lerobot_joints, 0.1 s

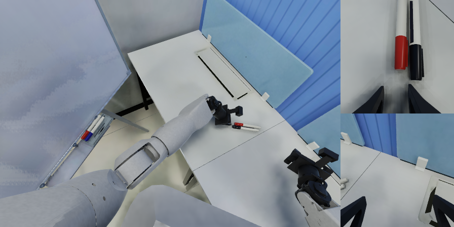R joints 13 -52 25 114 -61 -6 -49, 496 -349 156, 84 -24 -49, -27 -96 1, 81. L joints 22 5 -28 -60 -26 15 54, 627 -61 15, 19 -64 -75, -97 -23 -5, 29. Torso joints -205. Base. Head 22 60. Camera 132 80 817, 46 18 -87, 37 -93 0
{"right_j1.pos": 12.9, "right_j2.pos": -52.1, "right_j3.pos": 24.5, "right_j4.pos": 114.0, "right_j5.pos": -60.7, "right_j6.pos": -6.1, "right_j7.pos": -48.8, "right_grip.pos": 90, "left_j1.pos": 22.1, "left_j2.pos": 4.8, "left_j3.pos": -28.1, "left_j4.pos": -60.0, "left_j5.pos": -26.4, "left_j6.pos": 15.2, "left_j7.pos": 54.4, "left_grip.pos": 32, "t1.pos": -205.5, "forward.pos": 0.0, "left.pos": 0.0, "turn_left.pos": 0.0, "pan.pos": 22.2, "tilt.pos": 60.1}

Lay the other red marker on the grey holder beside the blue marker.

{"right_j1.pos": 12.9, "right_j2.pos": -52.1, "right_j3.pos": 24.5, "right_j4.pos": 114.0, "right_j5.pos": -60.7, "right_j6.pos": -6.1, "right_j7.pos": -48.8, "right_grip.pos": 91, "left_j1.pos": 22.9, "left_j2.pos": 3.9, "left_j3.pos": -28.7, "left_j4.pos": -58.7, "left_j5.pos": -26.4, "left_j6.pos": 14.6, "left_j7.pos": 54.4, "left_grip.pos": 32, "t1.pos": -205.5, "forward.pos": 0.0, "left.pos": 0.0, "turn_left.pos": 0.0, "pan.pos": 22.2, "tilt.pos": 60.1}
